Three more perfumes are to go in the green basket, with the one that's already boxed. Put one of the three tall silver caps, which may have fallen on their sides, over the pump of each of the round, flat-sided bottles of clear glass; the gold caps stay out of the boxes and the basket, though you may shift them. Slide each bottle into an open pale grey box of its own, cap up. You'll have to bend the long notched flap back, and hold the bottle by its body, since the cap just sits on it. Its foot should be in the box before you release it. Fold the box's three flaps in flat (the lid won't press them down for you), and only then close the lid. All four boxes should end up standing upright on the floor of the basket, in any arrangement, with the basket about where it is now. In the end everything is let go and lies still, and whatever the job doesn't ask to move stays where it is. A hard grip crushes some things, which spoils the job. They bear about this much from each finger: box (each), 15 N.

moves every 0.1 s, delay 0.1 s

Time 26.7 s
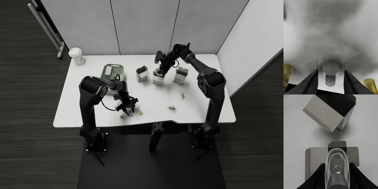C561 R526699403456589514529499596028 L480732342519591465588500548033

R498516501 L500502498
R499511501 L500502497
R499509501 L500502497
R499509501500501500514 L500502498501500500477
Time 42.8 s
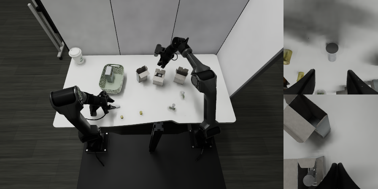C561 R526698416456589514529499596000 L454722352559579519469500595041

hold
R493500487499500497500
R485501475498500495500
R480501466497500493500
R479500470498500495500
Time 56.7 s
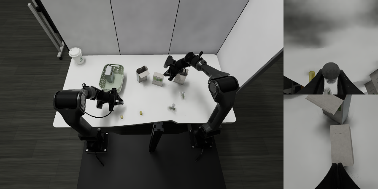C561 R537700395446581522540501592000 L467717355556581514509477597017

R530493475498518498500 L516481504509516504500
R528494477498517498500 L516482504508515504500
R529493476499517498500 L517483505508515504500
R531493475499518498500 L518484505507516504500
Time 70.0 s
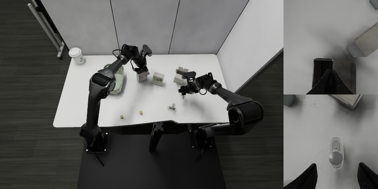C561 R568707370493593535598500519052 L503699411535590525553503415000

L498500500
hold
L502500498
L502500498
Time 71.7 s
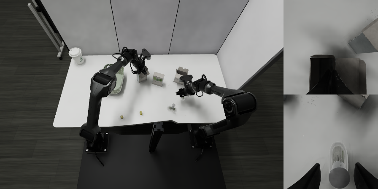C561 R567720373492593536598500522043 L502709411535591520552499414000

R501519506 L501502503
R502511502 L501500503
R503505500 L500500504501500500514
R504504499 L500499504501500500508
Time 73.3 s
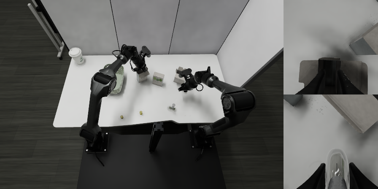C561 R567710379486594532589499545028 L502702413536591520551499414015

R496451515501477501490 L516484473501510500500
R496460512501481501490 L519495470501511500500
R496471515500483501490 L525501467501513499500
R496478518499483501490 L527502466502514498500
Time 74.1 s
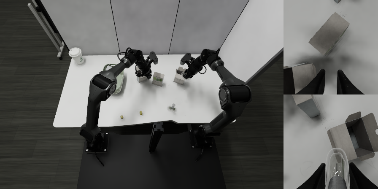C561 R567692392475594524565498576028 L512700396539591511531498405015

R495495528500483501490 L526501465502514498500
R495494520501488501490 L521500474502510498500
R495496519501488502490 L522500473502510498512
R495498521500486502490 L523500471502512498512
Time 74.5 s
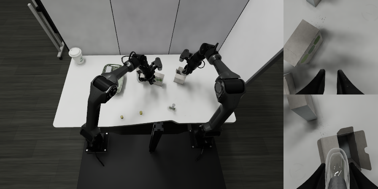C561 R566694400472594520554498584028 L518702387541591506518498402018

R495500526501483502490 L526502464502514498507
R496498518501488502490 L520500473502511498500
R496495508501493502490 L520500473502511498509
R496491501500497502490 L522500471502512498509
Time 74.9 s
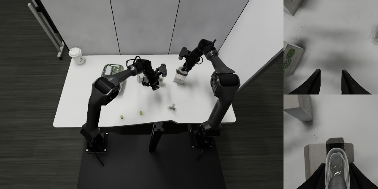C561 R566696407469594516542498591028 L524704378542591501505498400028

R496490499 L526502464501514498505
R496490499 L520500472501510498500
R496491499 L520501472501510498510
R497492499 L521503470501511498510
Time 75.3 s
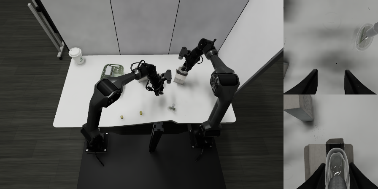C561 R566696407468594515541499591028 L531705368543590495493498400036

R498494499 L524503466501513498505
R499496499 L520503472501511498500
R500496500 L517504475500509499509
R500497500 L514505479500508499509
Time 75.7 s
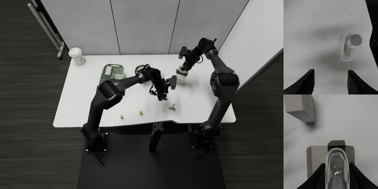C561 R565695407467593515540500591028 L537706360543590491480499402044

R500497500 L513505480500507499506
R500498500 L512504482501506499500
L511503485501505499500
L509504488500504500500
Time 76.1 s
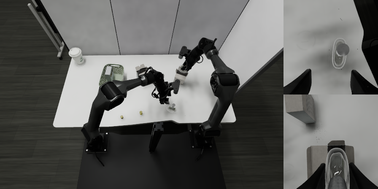C561 R565694407467593515540500591028 L540707354543589488473500404051

L508504489500504500500
L508503490500504500500
L509501490500504499500
L509500489500504499500
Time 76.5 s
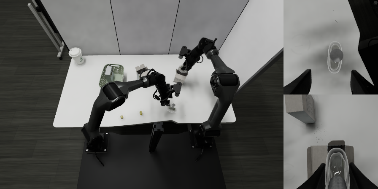C561 R565694407467593515540499591028 L542708352542590486470499405051

L506500491500503499500
L505499494
L504499496
L503499497
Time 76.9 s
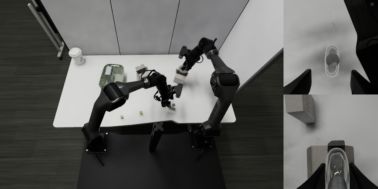C561 R565694407467593515540499591028 L543708350542589485468500405051

L503499497
L503499497
L503499497
L502499498
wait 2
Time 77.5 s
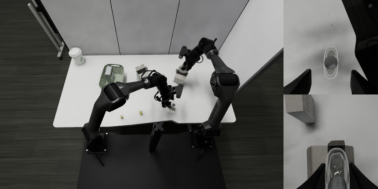C561 R565694407467593515540499591028 L544708349543589485467500406051

hold
hold
R500506500 L504514500500500500491
R500512500 L507529499501500500491
R500514500 L508531499501500500494
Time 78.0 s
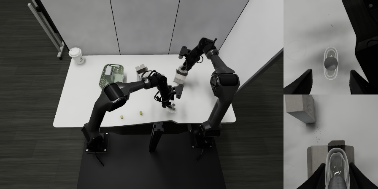C561 R565695407467593515540500592028 L545710349543589485467500406046

R500516501 L508532498
R500518503 L508531497
R500521503 L509529496
R500523502 L510527495
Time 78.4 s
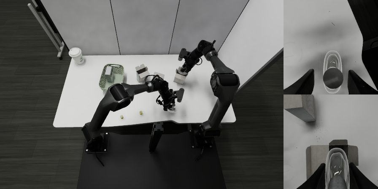C561 R565698406467593515540499592028 L548720349543589485467500406043

R500520502 L506518497
R500515502 L503508499
R500511502 L502501501
R500508501 L502499502
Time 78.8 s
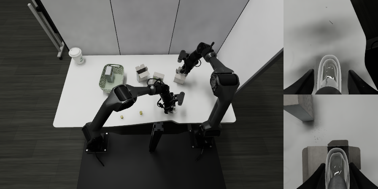C561 R565702407467593515540499592028 L549726347542589485467499406043

R500508501499501500514 L501499502
R500508501499501500508
R501507500
R501507499
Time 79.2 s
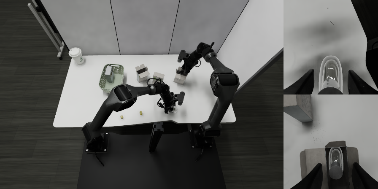C561 R565702407467593516540498591037 L550726347542589485467500406043

R501506499
R501504499
hold
L500500500500500500477
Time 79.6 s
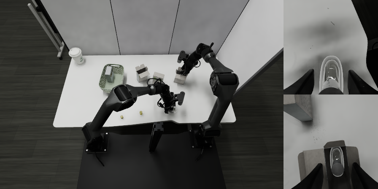C561 R565704407467593515541500591036 L550726348543589485467500406043

L500500500500500500477
L500500500500500500487
L500500500500500500492
L500500500500500500492
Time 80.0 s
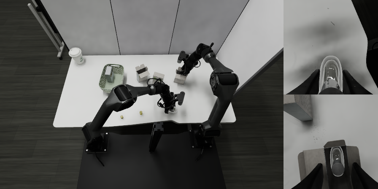C561 R565704407467593515541500591036 L550726348543589485467500406028

L500500500500500500492
R501492499 L496486505500498500490
R502485499 L492473510500495500490
R509485496501499501493 L486464517500492500490
R516487493501499501493 L482458523500489500490
R520490490 L479459527500487500490
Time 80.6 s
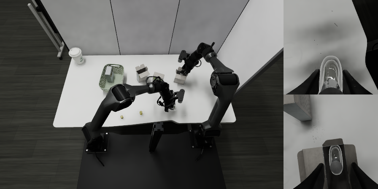C561 R567702407467593516541499591032 L548720350543589487471501404028

R524493485501499502490 L478461527500487500490
R528494482501499503491 L477462527500487500490
R531494481501498504495 L478463526500487500490
R521494487501498503500 L476465529500487500490
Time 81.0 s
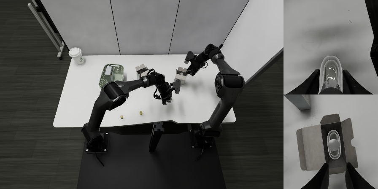C561 R576701403465592517542499591021 L542709358545589493484500401028

R509494492 L476466531500487500490
R500494495 L475467532500487499490
R497494495 L473472534501487499490
R496494495 L472477536501487499490
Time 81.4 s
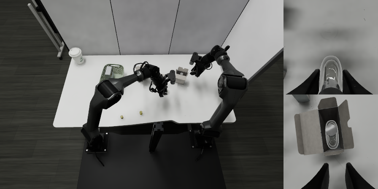C561 R581701402464591518542499591021 L535701367545589498498499400028

R496495496 L472481537501487500490
R497496497 L471485538501487500490
R497497498 L471487538501487500490
R498498499 L471489537501487500490
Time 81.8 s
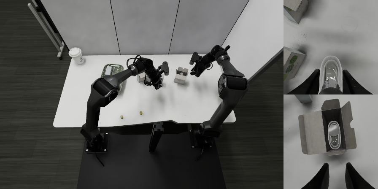C561 R580700401463591517541499591021 L526698378545589505512499401028

L470491538501487500490
L470493538501487500490
L470495538500487500490
L470495538500487500490
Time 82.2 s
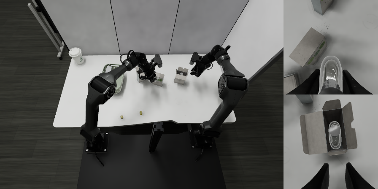C561 R580700401463591517541499591021 L517696390544589512525500403028

L470495537500487500490
L472495535500488500490
L479495525500491500490
L482496521500492501490
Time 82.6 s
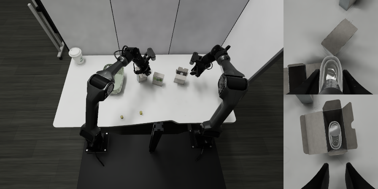C561 R580700401463591517541499591021 L509695401542589517537500407028

L484496519500493501490
L485495518500493501490
L486495515500494500490
L486495514501495500490
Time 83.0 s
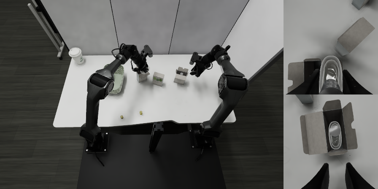C561 R580700401463591517541499591021 L505695407541589519543500410028

L488495512501496500490
L490495511501496500490
L491495510500496500490
L491496510500496500490
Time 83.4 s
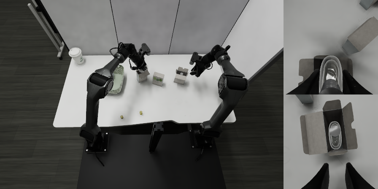C561 R580700401463591517541499591021 L502695410540589521546500411028

L491496509500496501490
L492496507500497501490
L494495504
L495495503
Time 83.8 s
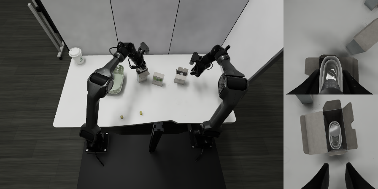C561 R580700401463591517541499591021 L501695412540589522548500413028

L496495503
L496495503
L496495503
L496496502
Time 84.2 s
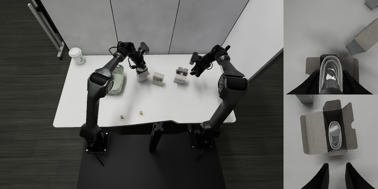C561 R580700401463591517541499591021 L500695412539589522549500413028

L498497501
L499498501
L500498500
L500498500
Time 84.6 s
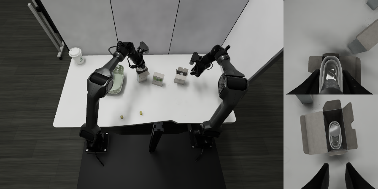C561 R580700401463591517541499591021 L500695413539590522550500413028

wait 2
R501505502500495500480 L500506500
R501509503500490499480 L500513500501501500490
R500518503500490500492 L500518501
R499527502499493500500 L501519502
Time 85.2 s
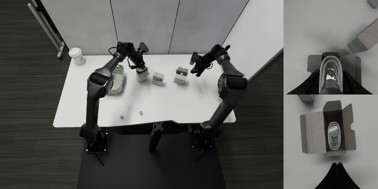C561 R580700402462591517535498593000 L499697412538590522550500413028

R493524503498497500500 L502519502
R488517504 L502520502
R482511507 L502516501
R478508509 L502512501
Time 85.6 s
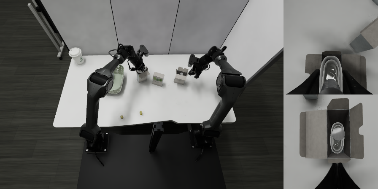C561 R577705402461591513530499595000 L499701412538590523549501413028

R481513509 L501508501
R485517508 L501506501
R493515506 L501506500500501500514
R498511504 L502506500500501500507
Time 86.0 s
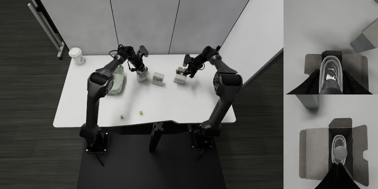C561 R571707404461591513530499595000 L499702413538589523549501413030

R501508502 L502506500
R502507501 L501506498
R502507501 L500506498
R502507501 L500505498
